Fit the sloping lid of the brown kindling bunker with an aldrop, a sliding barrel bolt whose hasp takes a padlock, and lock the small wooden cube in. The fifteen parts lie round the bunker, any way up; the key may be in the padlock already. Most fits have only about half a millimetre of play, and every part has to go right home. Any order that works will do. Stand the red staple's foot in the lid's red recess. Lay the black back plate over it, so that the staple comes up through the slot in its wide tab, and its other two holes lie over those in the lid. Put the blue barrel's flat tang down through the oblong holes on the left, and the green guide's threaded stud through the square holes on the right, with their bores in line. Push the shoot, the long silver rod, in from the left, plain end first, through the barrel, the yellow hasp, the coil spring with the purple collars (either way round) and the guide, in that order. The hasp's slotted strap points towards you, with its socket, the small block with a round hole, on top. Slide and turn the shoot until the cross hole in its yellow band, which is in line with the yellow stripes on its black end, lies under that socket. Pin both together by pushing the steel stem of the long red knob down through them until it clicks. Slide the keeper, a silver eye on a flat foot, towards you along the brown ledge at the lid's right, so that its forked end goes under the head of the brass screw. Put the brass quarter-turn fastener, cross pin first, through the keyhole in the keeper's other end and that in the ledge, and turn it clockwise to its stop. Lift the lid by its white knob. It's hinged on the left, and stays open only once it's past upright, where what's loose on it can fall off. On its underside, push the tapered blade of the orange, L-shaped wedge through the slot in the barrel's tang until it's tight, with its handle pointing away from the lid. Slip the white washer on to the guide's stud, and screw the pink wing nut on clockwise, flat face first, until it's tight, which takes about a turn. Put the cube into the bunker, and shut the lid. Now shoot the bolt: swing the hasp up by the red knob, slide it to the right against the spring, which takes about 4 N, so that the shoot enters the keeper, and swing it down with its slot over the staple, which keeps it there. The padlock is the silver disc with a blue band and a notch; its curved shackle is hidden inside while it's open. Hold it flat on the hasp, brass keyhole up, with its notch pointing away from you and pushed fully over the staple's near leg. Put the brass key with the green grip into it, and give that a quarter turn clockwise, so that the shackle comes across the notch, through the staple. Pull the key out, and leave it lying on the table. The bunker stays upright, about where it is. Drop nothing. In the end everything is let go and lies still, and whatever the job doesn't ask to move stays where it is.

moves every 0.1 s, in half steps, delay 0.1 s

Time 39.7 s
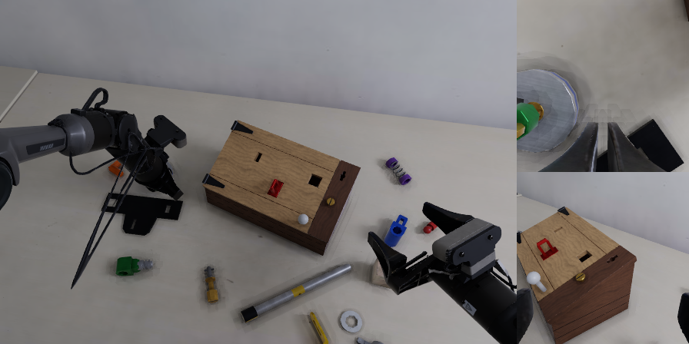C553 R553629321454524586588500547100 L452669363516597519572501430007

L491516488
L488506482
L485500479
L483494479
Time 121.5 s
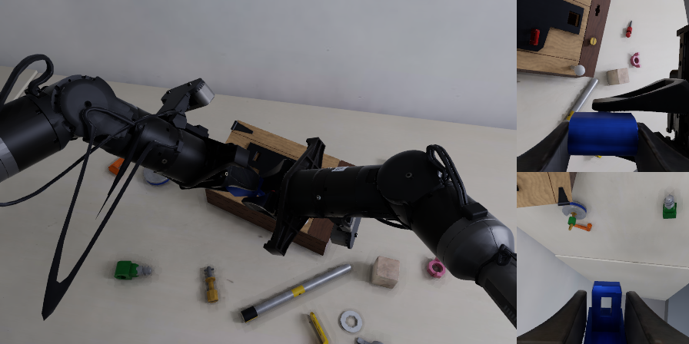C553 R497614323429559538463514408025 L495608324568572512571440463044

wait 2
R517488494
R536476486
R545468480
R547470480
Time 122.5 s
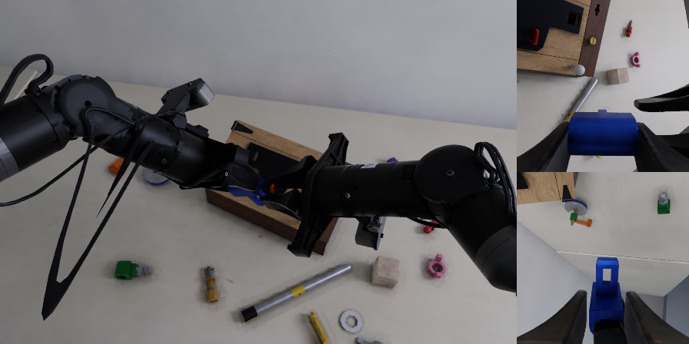C553 R504608320428558537463513408025 L495608324568572512571440463044

R508504500
R506502501
R506502501
R504502499
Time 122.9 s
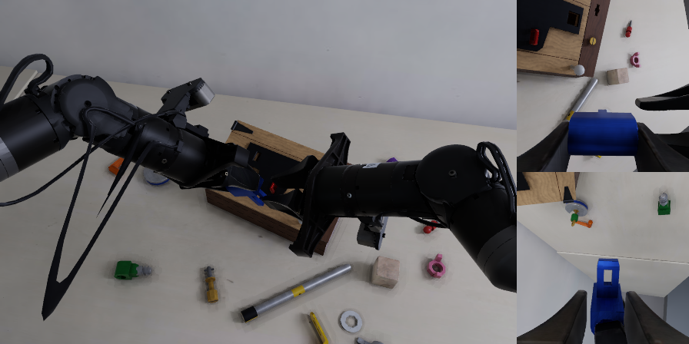C553 R504608320428559538463514408025 L495608324568572512571440463044

hold
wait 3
R518490498501502496500 L499520525508498510490
R536476498505504493500 L500538547515498523490
R578506522515510472500 L502564594530494545490
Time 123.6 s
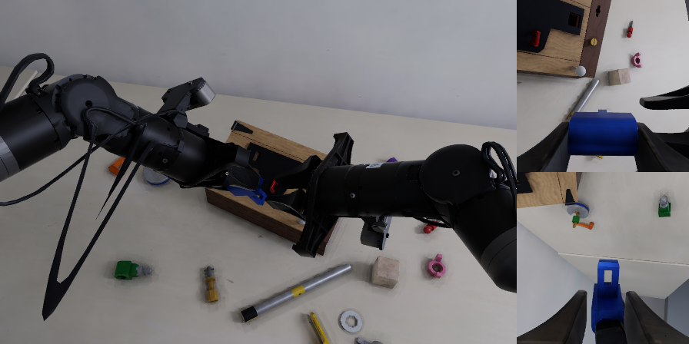C553 R507607319430560538462514409025 L495609326565575514573444461044

R609540548526516451500 L503582630543490558490
R639566564535516433500 L507580650554490560490
R654576571539516426500 L512570653559492555490
R668570566542510417500 L513556628551494538490
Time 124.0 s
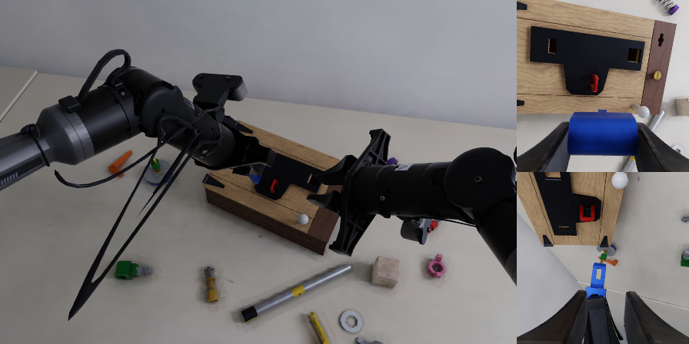C553 R526615326453571552463538415025 L496623347538585536587481454044

R673562561540504412500 L514546605540498526490
R677548554542496401500 L508540574525498513490
R678540548541488395500 L501538553513500505490
R664524541540476389500 L497532535506500501490
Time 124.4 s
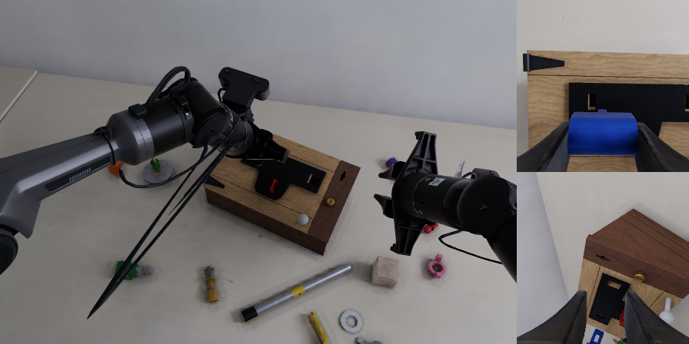C553 R554624334490572568490568427025 L498630359528583549588499453044

R648510534537468386500 L496526528
R612498527535456388500 L492518520
R585490523534448390500 L493514514
R543490517531438395500 L494512509
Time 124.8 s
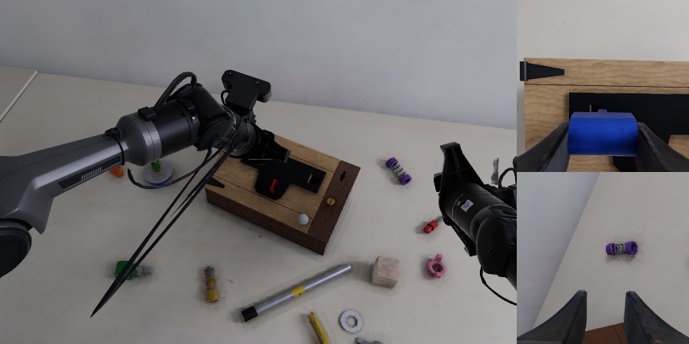C553 R576626337514557581546569444025 L498632361528582550588498453044

R513490512529432398500 L494512509
R471496498529422406500 L494512509
R442502486530416412500 L493510508
R407508465531408424500 L493510508
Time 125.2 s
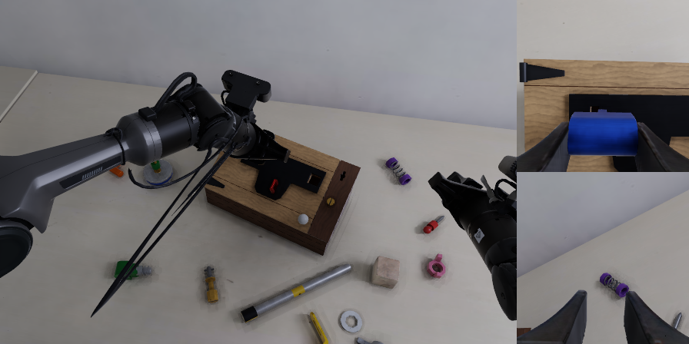C553 R577627336505538592591537480025 L498633362529582550588498453044

R382514447533404434500 L495506505
R378512436530412451500 L497504503
R383510431527420466500
R412504443521442481500
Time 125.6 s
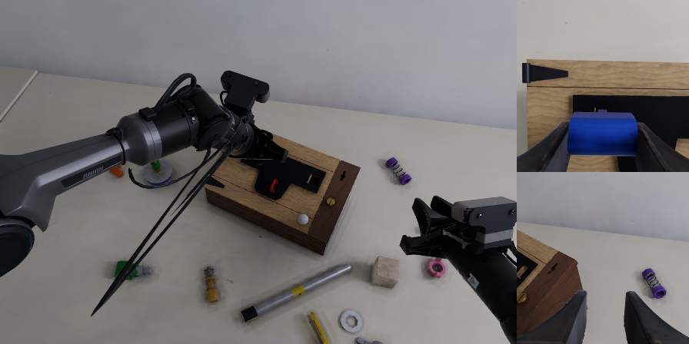C553 R560629326470529591595507530025 L497634363528582550588499453044

R433500455516456490500
R460498474510476498500
R477498489506486501500
R489498496504494501500
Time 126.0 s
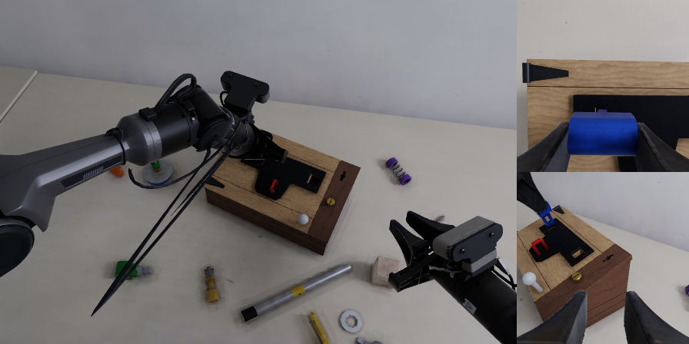C553 R553629321456525586589500546025 L497634363528582550588499453044

R493498497504496501500
R494498499
R494498499
R494498499
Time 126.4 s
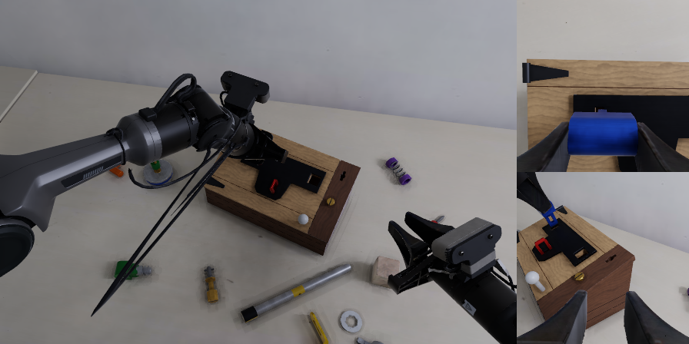C553 R552629321455525586588499547025 L497634363528582550588499453044

R496498499
hold
hold
hold
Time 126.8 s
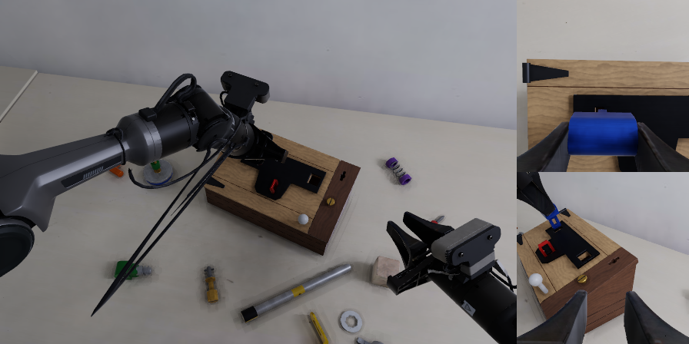C553 R552629321454524586588500547025 L497634363528582550588499453044

L498504500
L495508503
L495508503
L497504503
L498504502
L501504504
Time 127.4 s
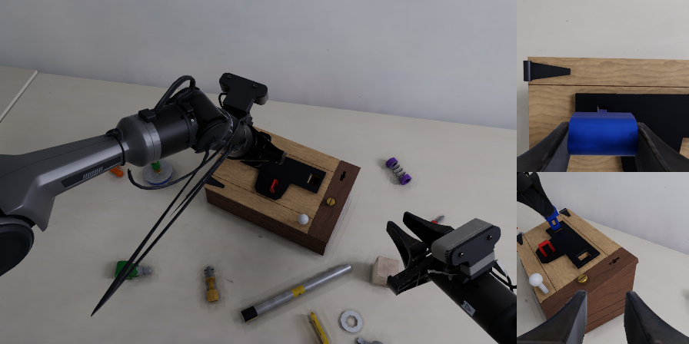C553 R552629321454524586588500547025 L497635363528582550588499453044

L501506504
L500506502
L500506502
L498506502
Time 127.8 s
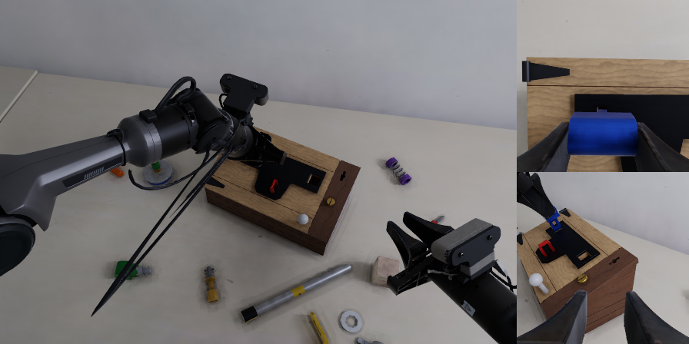C553 R552629321454524586588500547025 L497635363528582550588499453044

L498508500
L498510500
L498510502
L501508504
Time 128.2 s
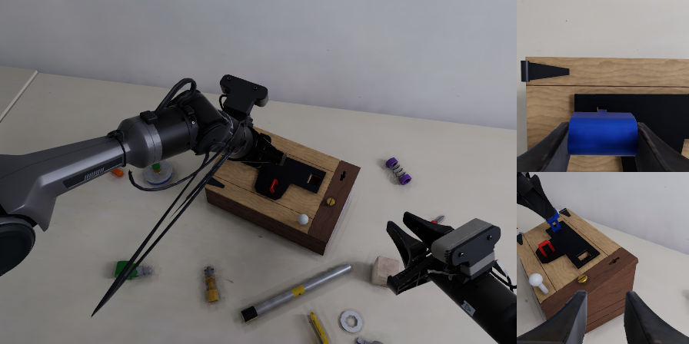C553 R552629321454524586588500547025 L497636363528581551588499452044

L501510504
L501510504
L501510506
L503512503
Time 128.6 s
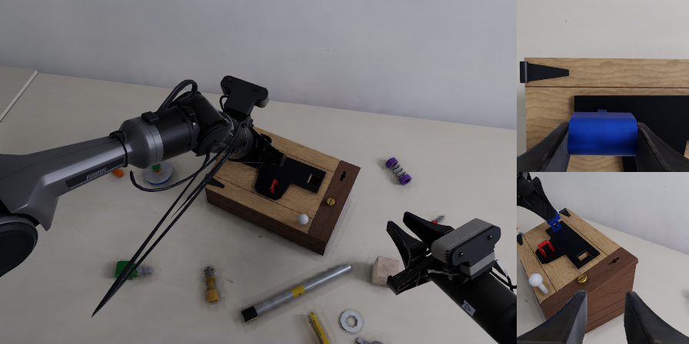C553 R552629321454524586588500547025 L497637364528581551588499452044

L501510504
L500508502
L500506502
L500506502
L500506502
L500506502
L500506502
L500504500
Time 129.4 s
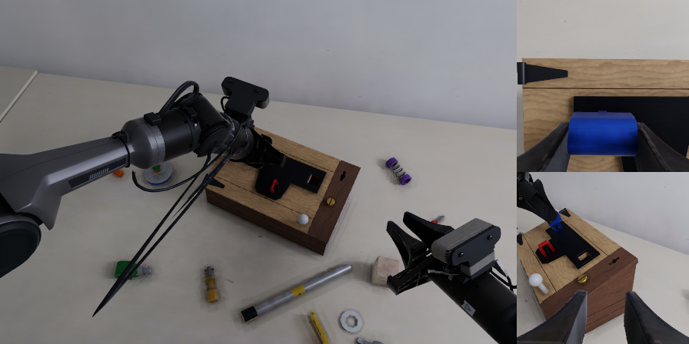C553 R552629321454524586588500547025 L498638364528581551588499452044

hold
hold
hold
L500506502
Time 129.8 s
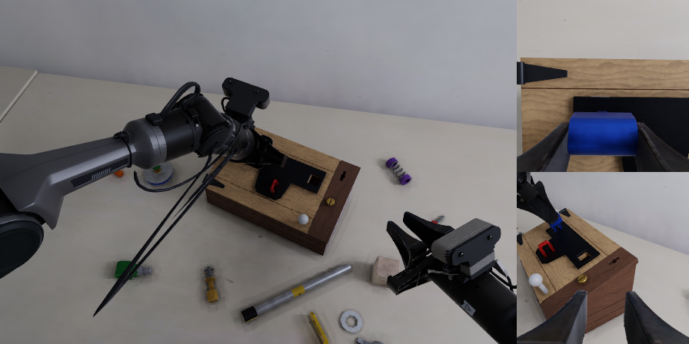C553 R552629321454524586588500547025 L498638364528581551588499453044

L503514503
L504520507
L504524507
L504524509
L504524509
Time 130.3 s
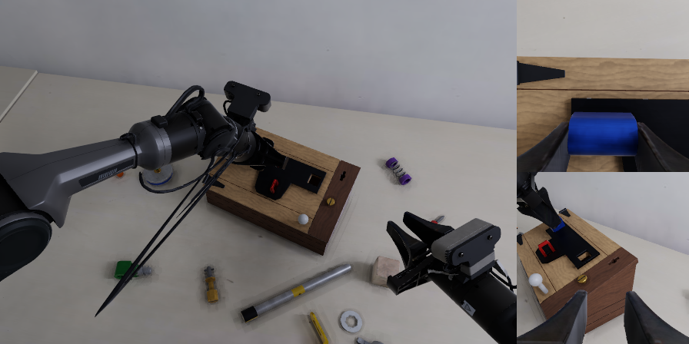C553 R552629321454524586588500547025 L498642365528582550588499453044

L503514505
L503506503
L500504502
hold
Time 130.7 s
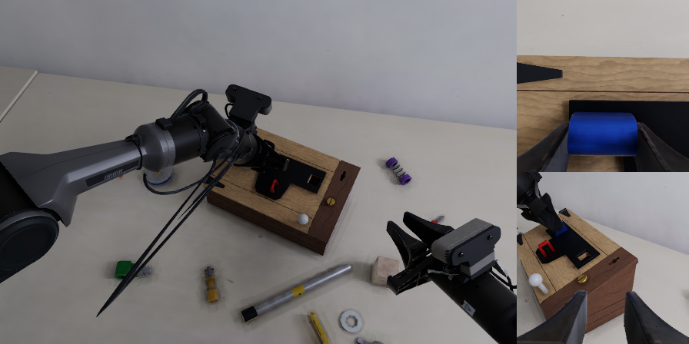C553 R552629321454524586588500547025 L499643366528582550588499453044

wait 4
L500502502502500500514
L500502502502500500509
L500502502502500500507
hold
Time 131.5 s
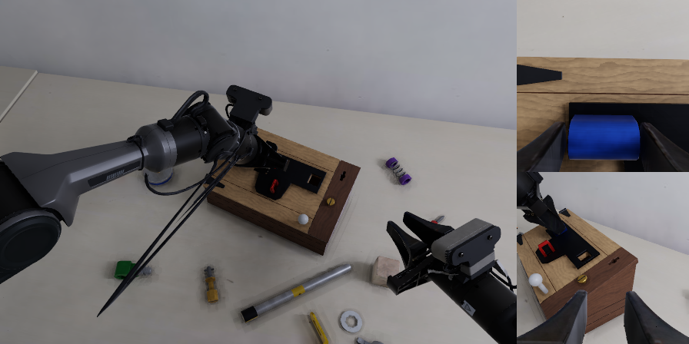C553 R552629321454524586588500547025 L499644367528581551588499453053

L499496496
L499496496
L497480486
L495464477
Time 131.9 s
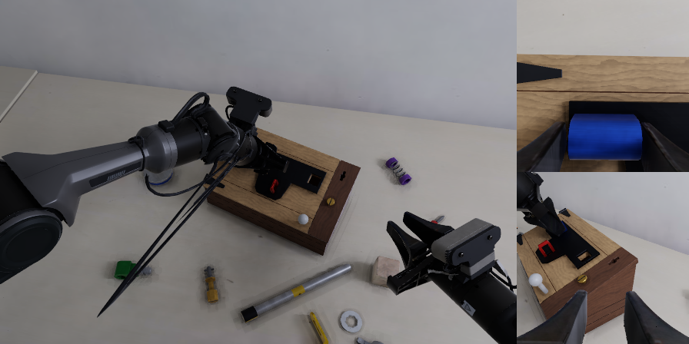C553 R552629321454524586588500547025 L498645366527582551588499453052

L492456473
L490456473
L484450473498500500500
L476444472494498501500
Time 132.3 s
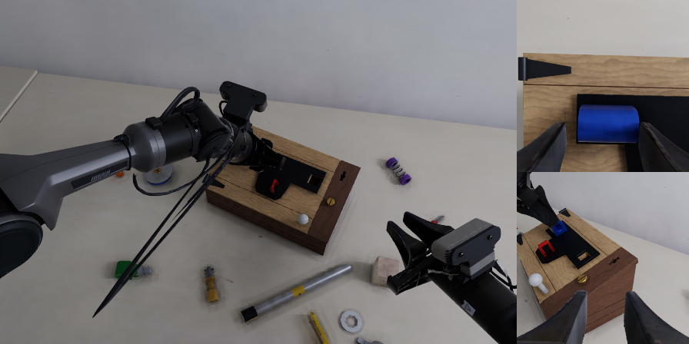C553 R552629321454524586588500547025 L496638364528581552589499454052

L432480478480480500500
L392520484465464497500
L359556483453450492500
L346572478445442489500
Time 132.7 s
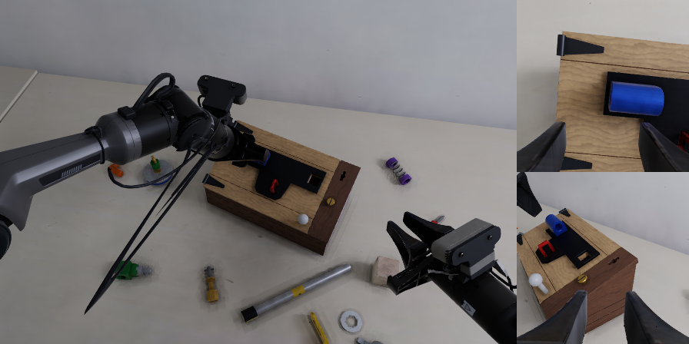C553 R552629321454524586588500547025 L482639362521587544595494468052

L350572460443436483491
L356566447443434482491
L366560428440428476500
L372558417439424472500
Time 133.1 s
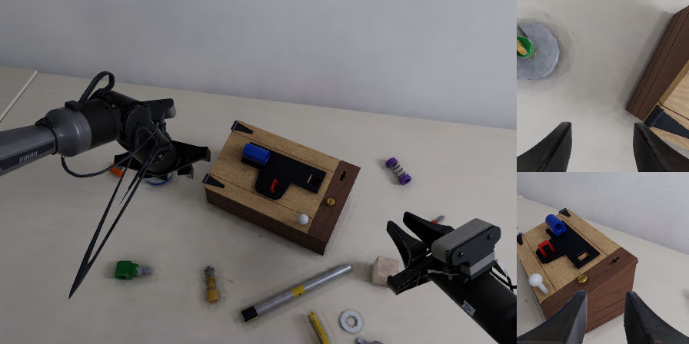C553 R552629321454524586588500547025 L456651355516596522598482509044

L388548405438418466500
L401540399439416462500
L424528395442414459500
L443518396443412455500
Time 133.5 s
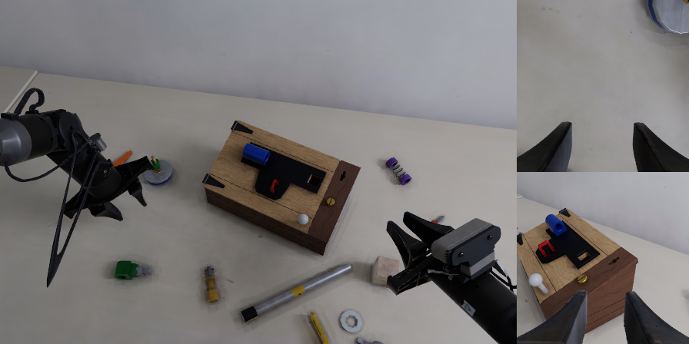C553 R552629321454524586588500547025 L436660340528596500577478560044

L463506406447412452500
L475496413450410449500
L489486429457414450500
L500482441462416449500
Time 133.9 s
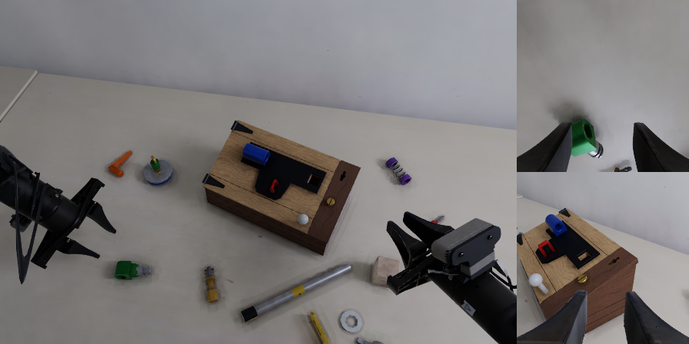C553 R552629321454524586588500547025 L428662325551586495531487594044

L510486459472428455500
L516494472477438460500
L522506489488464474500
L526518497495484485500
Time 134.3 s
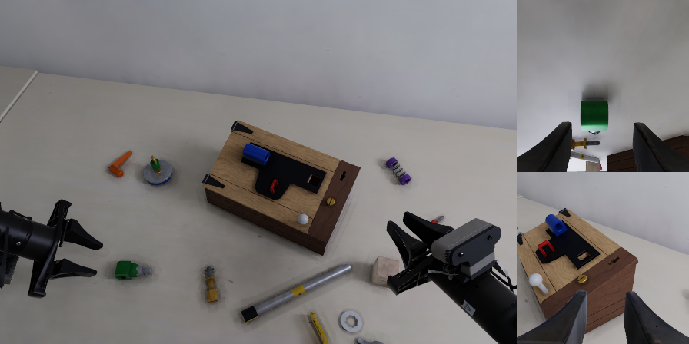C553 R552629321454524586588500547025 L429662319567574506492498600044

L521516502498496492500
L515510501
L514502499
L514498497
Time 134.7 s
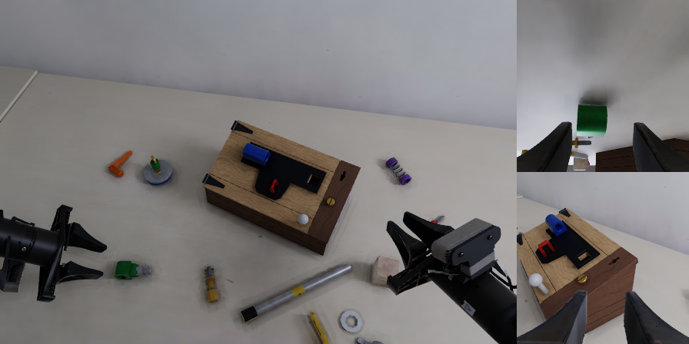C553 R552629321454524586588500547025 L429664320567573508490499599044

L514498497
L513498495
L511498496
L507498496
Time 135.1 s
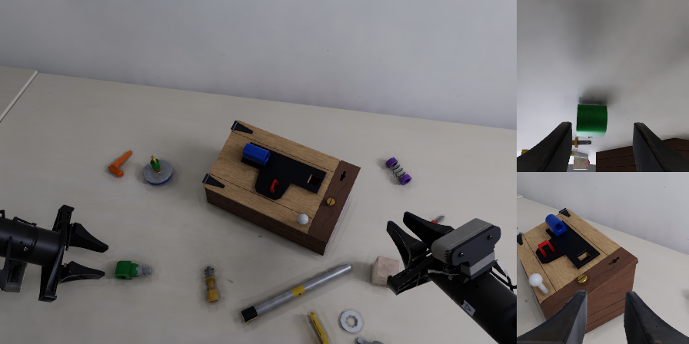C553 R552629321454524586588500547025 L430664320568573508490499599044

L505496497
L503496497
hold
hold
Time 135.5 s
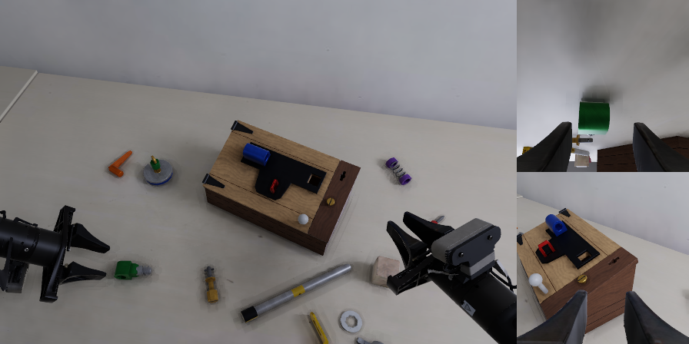C553 R552629321454524586588500547025 L431664320569572507490499600044

hold
hold
L513512495502500500500
L527522490
L531530493504500499500
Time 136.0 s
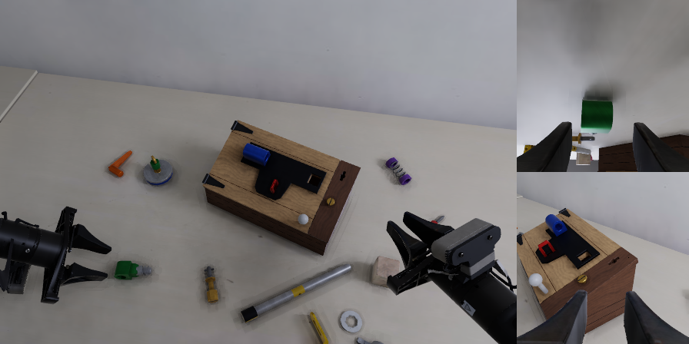C553 R552629321454524586588500547025 L433665318570571507491500600044

L527532500
L520530506
L516528509
L509520506
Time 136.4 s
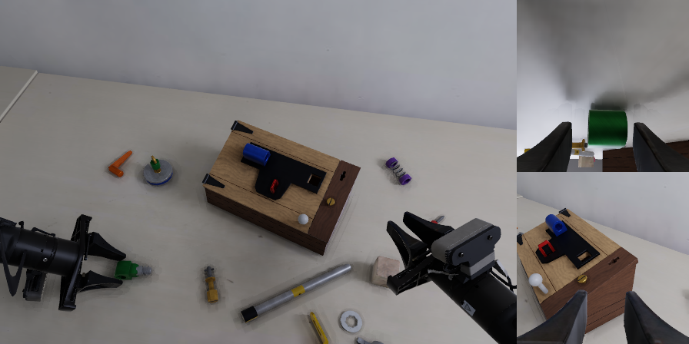C553 R552629321454524586588500547025 L438669318571570507491499600044

L501512504
L497508503500498502460
L497506503500500502460
L495506503500500502471
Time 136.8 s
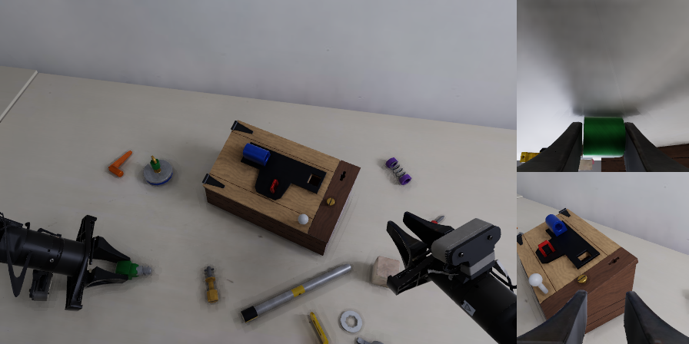C553 R552629321454524586588500547025 L439670319571570508491498600027

L494506501498498502474
L496506499498498502474
L496506499498498502474
L496506501
L497504503
L496504501
L496504501
L496504501
L496504501
L498504500
hold
L498472500
L498444500
L493420506515524521490
